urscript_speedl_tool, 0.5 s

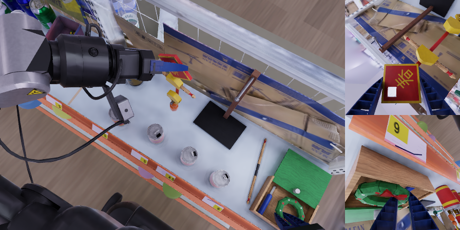R 322 796 -67, -24 85 47, -97 -21 -11, 18. L 2 479 257, 84 49 22, -54 71 45, 65. Camera 843, 0 96 29, 100 0 0

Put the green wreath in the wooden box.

speedl(in_tool([0.006, -0.003, 0.010, 0.00, 0.00, -0.02]), a=5) # right
rq_move(173) # right
speedl(in_tool([0.000, 0.000, 0.000, 0.00, 0.00, 0.00]), a=5) # left
rq_move(195) # left
